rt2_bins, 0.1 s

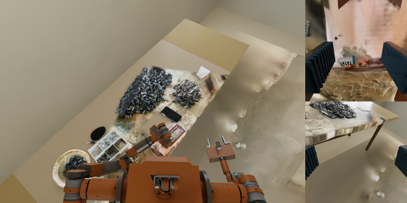R 382 -390 117, 93 1 -36, 12 -95 29, 88. L 361 2 77, 0 0 -100, -68 -74 0, 53. Camera -88 39 1325, 54 2 -84, 3 -100 0

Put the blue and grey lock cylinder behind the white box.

0 128 128 128 128 128 128 0 128 128 128 128 128 128 100
